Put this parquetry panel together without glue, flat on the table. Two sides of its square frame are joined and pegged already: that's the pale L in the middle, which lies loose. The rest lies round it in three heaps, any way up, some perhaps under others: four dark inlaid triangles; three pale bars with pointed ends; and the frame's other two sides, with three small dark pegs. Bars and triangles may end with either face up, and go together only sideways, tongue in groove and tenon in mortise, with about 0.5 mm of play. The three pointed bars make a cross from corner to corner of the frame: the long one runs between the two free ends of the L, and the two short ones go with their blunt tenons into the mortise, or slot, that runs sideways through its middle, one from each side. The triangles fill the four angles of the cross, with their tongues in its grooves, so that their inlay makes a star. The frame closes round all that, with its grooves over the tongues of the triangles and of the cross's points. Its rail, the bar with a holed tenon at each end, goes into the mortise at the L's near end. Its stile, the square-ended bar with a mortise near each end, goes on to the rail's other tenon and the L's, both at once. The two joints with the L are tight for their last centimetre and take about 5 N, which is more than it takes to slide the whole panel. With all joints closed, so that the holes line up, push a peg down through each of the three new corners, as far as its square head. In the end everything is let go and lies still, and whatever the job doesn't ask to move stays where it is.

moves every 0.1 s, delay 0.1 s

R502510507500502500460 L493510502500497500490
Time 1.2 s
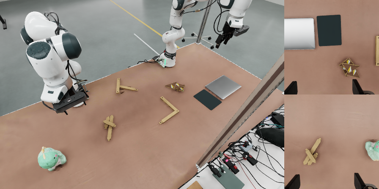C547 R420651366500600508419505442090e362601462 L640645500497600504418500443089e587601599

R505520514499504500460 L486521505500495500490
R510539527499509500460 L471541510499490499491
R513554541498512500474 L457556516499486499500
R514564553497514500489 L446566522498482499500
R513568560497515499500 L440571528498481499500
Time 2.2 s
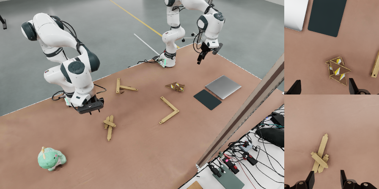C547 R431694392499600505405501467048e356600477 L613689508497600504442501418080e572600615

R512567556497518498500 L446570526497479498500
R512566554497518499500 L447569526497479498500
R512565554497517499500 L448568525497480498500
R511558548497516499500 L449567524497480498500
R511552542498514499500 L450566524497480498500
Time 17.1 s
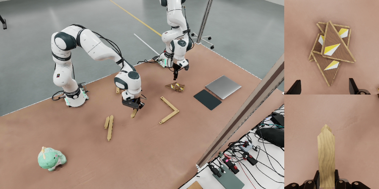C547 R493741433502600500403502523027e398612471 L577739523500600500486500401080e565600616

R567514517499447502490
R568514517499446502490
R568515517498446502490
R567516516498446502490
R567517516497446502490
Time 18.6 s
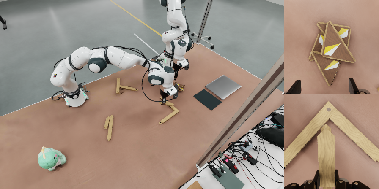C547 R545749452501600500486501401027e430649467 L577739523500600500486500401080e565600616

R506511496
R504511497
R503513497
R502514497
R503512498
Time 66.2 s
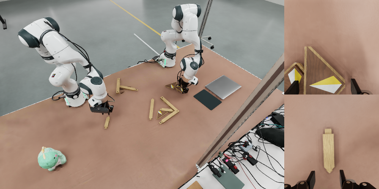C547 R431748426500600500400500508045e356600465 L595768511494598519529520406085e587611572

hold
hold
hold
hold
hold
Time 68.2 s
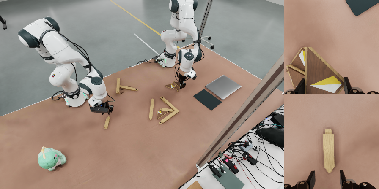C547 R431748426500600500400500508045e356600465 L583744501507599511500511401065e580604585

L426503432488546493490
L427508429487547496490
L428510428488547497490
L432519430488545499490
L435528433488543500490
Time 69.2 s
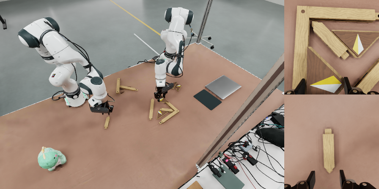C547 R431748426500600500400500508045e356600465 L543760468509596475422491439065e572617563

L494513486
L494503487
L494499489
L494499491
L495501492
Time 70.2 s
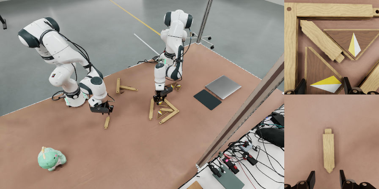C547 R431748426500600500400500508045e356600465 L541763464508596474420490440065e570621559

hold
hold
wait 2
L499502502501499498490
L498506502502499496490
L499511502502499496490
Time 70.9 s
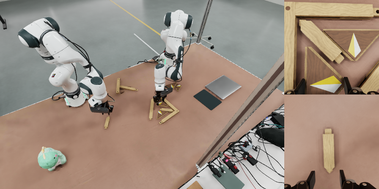C547 R431748426500600500400500508045e356600465 L541764464508596474421490440065e570622558

L499514501502500497490
L500513500
L502512500
L502510500
L502507499
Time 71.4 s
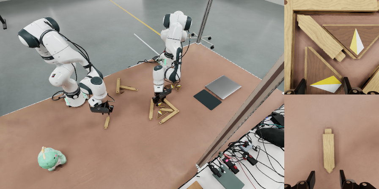C547 R431748426500600500400500508045e356600465 L541768465510596475421493440065e569624556

L501504499
L502502497
L503501495
L504501494
L504501494
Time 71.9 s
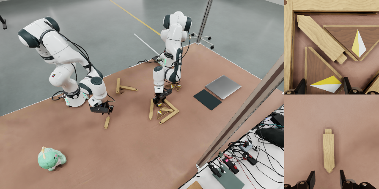C547 R431748426500600500400500508045e356600465 L541769464511596475421493439065e569625555

L504502496
L503502498
L502502500
L502502500
L502502500
L502501500
L502501500
hold
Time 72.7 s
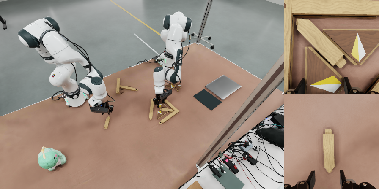C547 R431748426500600500400500508045e356600465 L542769462511596475421493439065e569625555

hold
hold
L498500502
L498500502
L498500501
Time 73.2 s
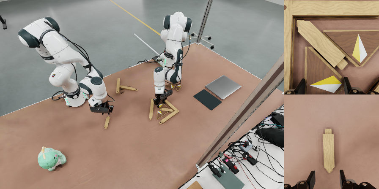C547 R431748426500600500400500508045e356600465 L542769462511596475420494440065e569626554

hold
hold
hold
L500499500500499500514
L500498501500499500511
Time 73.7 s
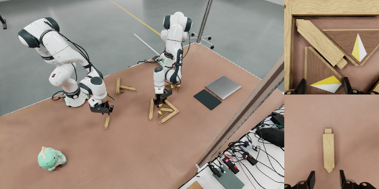C547 R431748426500600500400500508045e356600465 L542769462511596475420494440065e569626554

L500497501500499500511
L500496501500499500507
L500487501
L500478501
L495466501501496501500
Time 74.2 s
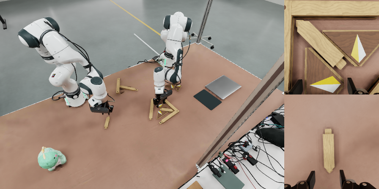C547 R431748426500600500400500508045e356600465 L542768462511596476421494439075e569625555

L492456501502493501500
L483463499504486502500
L476474497505480503500
L470488495506476504500
L467498493506473505500
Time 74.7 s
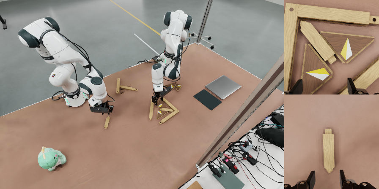C547 R431748426500600500400500508045e356600465 L535756461511598483433495426075e569623557

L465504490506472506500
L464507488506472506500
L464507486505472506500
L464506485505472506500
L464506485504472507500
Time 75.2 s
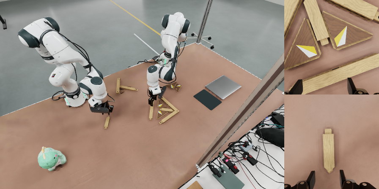C547 R431748426500600500400500508045e356600465 L523756459506600495461498408075e565628553

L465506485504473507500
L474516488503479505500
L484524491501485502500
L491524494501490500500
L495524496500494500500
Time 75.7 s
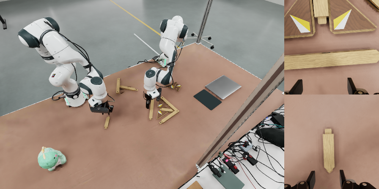C547 R431748426500600500400500508045e356600465 L514761456500600500483500401075e562634549

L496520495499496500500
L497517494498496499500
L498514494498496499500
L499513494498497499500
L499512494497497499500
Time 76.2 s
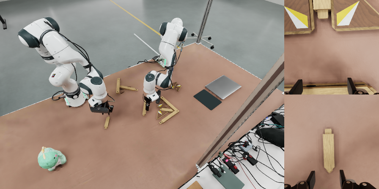C547 R431748426500600500400500508045e356600465 L513767457499600502484502401075e562638546

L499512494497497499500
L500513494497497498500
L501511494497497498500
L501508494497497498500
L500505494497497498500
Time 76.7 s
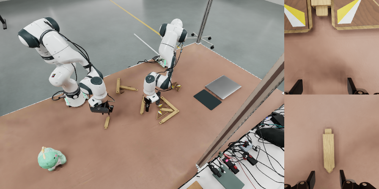C547 R431748426500600500400500508045e356600465 L513770457498600502484502401075e562640545

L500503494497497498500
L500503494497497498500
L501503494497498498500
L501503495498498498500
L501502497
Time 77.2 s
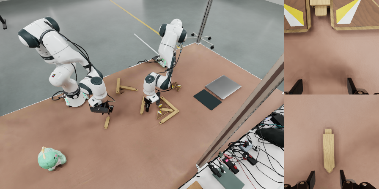C547 R431748426500600500400500508045e356600465 L513771456499600500486500401075e561640545

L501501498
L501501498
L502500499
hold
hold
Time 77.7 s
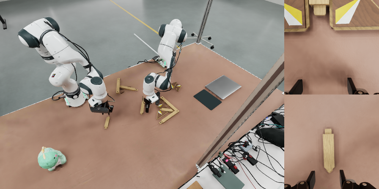C547 R431748426500600500400500508045e356600465 L513771455500600500487500401075e560640545

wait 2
L501487500
L501475500
L501456501
L501440504
L500434511502509500500
L499436517502518500500
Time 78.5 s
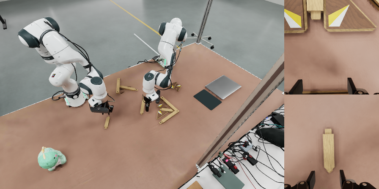C547 R431748426500600500400500508045e356600465 L512759452501600497486498401075e561636548

L497456525502533500500
L497477532503545500500
L496493537503552500500
L496499538503555500500
L496499537502556500500
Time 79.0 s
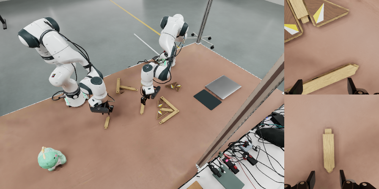C547 R431748426500600500400500508045e356600465 L509749459500600499438499421075e564629552

L496496534501556500500
L496494534501556500500
L496493534500557500500
L496493532500552500500
L497494530500547500500
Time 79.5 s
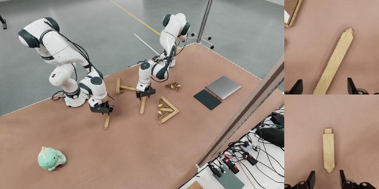C547 R431748426500600500400500508045e356600465 L505749468499600500402499481075e567627553

L500494525500537500500
L502494520500528500500
L504495515500518500500
L505495512500510500500
L505495510500506500500
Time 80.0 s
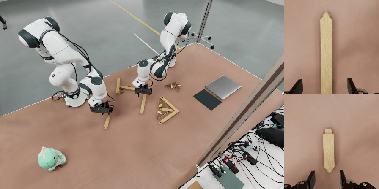C547 R431748426500600500400500508045e356600465 L503749472500600501401499512075e569625555

L505494509500505500500
L505494509500504500500
L505494509500504500500
L505494508
L504496506
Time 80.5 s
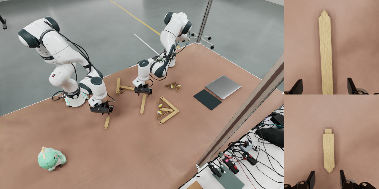C547 R431748426500600500400500508045e356600465 L504748473500600501401499516075e570625555

L502497504
hold
hold
L498502499
L498502498
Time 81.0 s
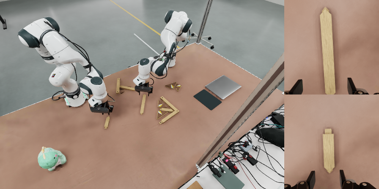C547 R431748426500600500400500508045e356600465 L505747475500600500401500517075e570623557

L498502498
L498502498
L498502498
L498502498
L498502498
L498502498
L498502498
L498501498
L498501498
L499500498
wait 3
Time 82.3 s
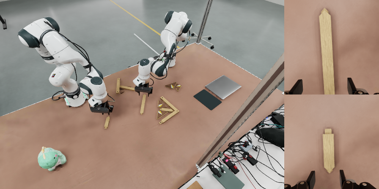C547 R431748426500600500400500508045e356600465 L504748474499600500401499517075e570624556

hold
hold
L499507494500499500483
L497515486500498500483
L496527481499497500484
L494536479
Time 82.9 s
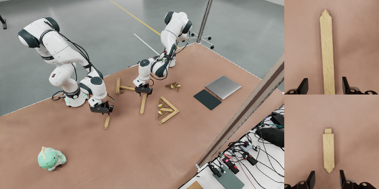C547 R431748426500600500400500508045e356600465 L505750472499600501401499515058e570626554

L494532483
L495530488
L497525491
L499516493498499498500
L500513495497499498500
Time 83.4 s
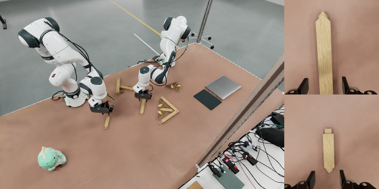C547 R431748426500600500400500508045e356600465 L503761469498600502401497515059e568633548

L500512495497499498500
L500509496497498498500
L500509496497498498500
L500509496497499498500
L500510496497499498500
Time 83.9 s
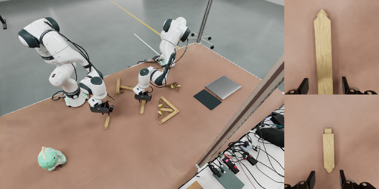C547 R431748426500600500400500508045e356600465 L503765469498600502401498515059e568635547

L500511496498499498500
L501512496498499498500
L500511496497499498500
L500508496497499499500
L500505496497499499500
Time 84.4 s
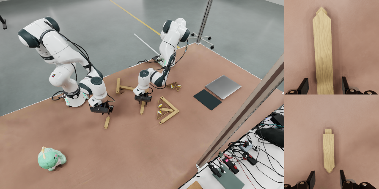C547 R431748426500600500400500508045e356600465 L503768469498600502401498515059e567637546

L500502497497499498500
L501500497497499498500
L501500497498498498500
L501500497498498498500
L501500497
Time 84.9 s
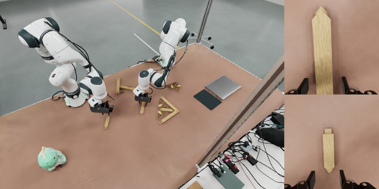C547 R431748426500600500400500508045e356600465 L503769469499600501401499514059e567637546

hold
hold
hold
hold
L500500500500500500460
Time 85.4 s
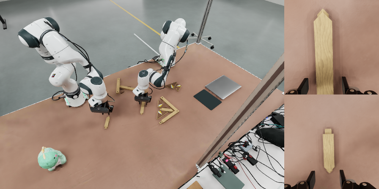C547 R431748426500600500400500508045e356600465 L503769468500600500401500513059e567637546

L500500500500500500460
L500500500500500500460
L500500500500500500460
L500500501500500500473
L500500501500500500473
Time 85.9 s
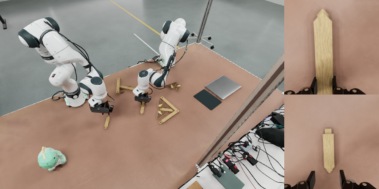C547 R431748426500600500400500508045e356600465 L503769468500600500401500513027e567637546

L500490501500500500473
L500479501
L504462498
L508447497
L529451487
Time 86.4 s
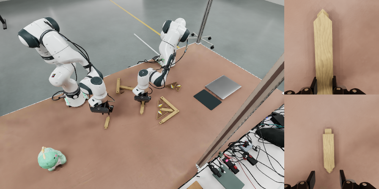C547 R431748426500600500400500508045e356600465 L503764466500600498401501513027e568636546

L548463478
L555479476504501502490
L553492477505501503490
L533504488505501504490
L513512497505501504490
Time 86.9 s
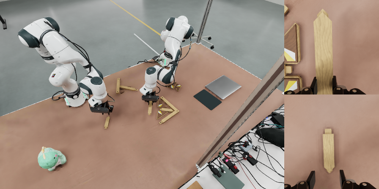C547 R431748426500600500400500508045e356600465 L523755454503600496401503512027e574633548

L497512504504502504490
L490507505504502504490
L491502503503502503490
L493497502502502503490
L494496502502502503490
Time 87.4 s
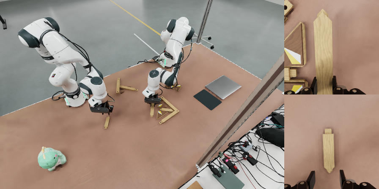C547 R431748426500600500400500508045e356600465 L523758455502600498401502512027e575635546

L495496502502502503490
L496497503502501503490
L497498503
L499499503
L500499502
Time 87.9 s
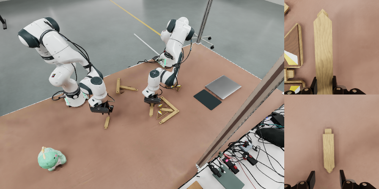C547 R431748426500600500400500508045e356600465 L522758455500600499401500513027e575635546

L501499502
L501499502
L501499502
L501499501
L501499501
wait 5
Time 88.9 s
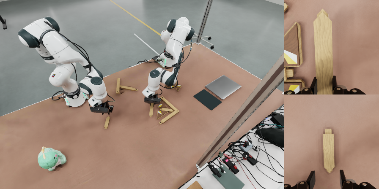C547 R431748426500600500400500508045e356600465 L522758455499600500401499513027e575635546

hold
L501507500
L501515499
L501515499
L501520499
L501522497
L501520496
L500519494
L500518493497501499490
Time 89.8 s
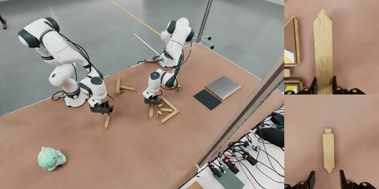C547 R431748426500600500400500508045e356600465 L522762457499600502401499513027e576637545

L500517493497501499490
L500515493497501499490
L500515493497502499490
L500516493496502498490
L501514493496502498490
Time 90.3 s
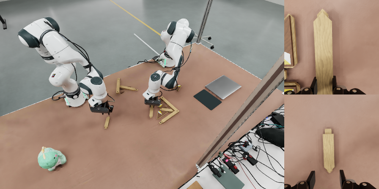C547 R431748426500600500400500508045e356600465 L522765457498600503401498512027e576638544

L501513493496502498490
L501511493496501498490
L501509493496502498490
L501509493497502498490
L501508494497502497490
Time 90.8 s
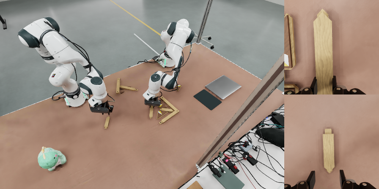C547 R431748426500600500400500508045e356600465 L522766457498600502401498513027e576639544

L501508495497501498490
L500506496
L499503497
hold
L500498499
